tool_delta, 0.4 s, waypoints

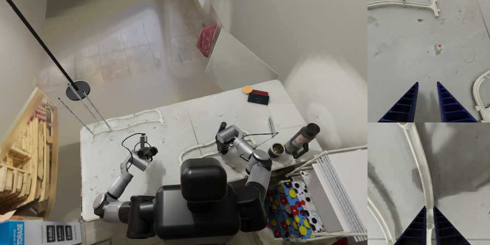R 222 1415 525, -1 100 1, 30 1 -95, 13. L -241 1306 505, 10 80 59, 98 -17 6, 34. Camera 1447, -2 88 47, 100 2 0

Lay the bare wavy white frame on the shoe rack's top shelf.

R550501344524503519487 L500500500500500500501
